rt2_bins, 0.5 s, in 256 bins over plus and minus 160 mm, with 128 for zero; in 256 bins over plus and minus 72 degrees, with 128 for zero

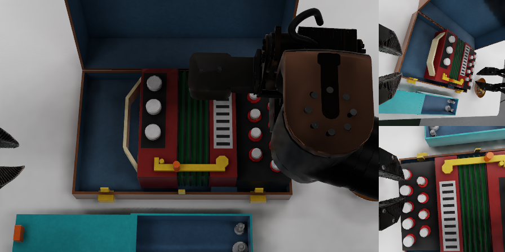R 438 -111 95, 0 0 -100, 100 -3 0, 27. L 380 248 154, 24 -70 -68, -95 -32 0, 29. Camera 159 0 861, 36 2 -93, 3 -100 -1

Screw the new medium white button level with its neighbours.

0 129 128 129 128 128 128 180 128 128 128 128 128 128 175
